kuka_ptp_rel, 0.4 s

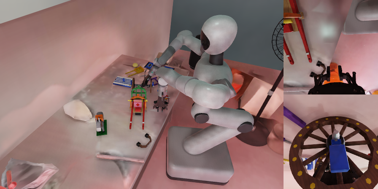R joints 87 58 -107 -110 -50 -22 53, 473 -210 68, 49 2 -87, -5 100 0, 20. L joints -134 42 132 -120 -57 53 -51, 318 168 175, 1 1 -100, -100 0 -1, 20. Camera 349 975 1016, 8 -74 -66, -99 -11 0

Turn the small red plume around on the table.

R: PTP_REL {A1 2.29, A2 2.72, A3 1.00, A4 -4.06, A5 2.50, A6 -1.24, A7 2.74}
R: GRIP(20.0)
L: GRIP(19.7)
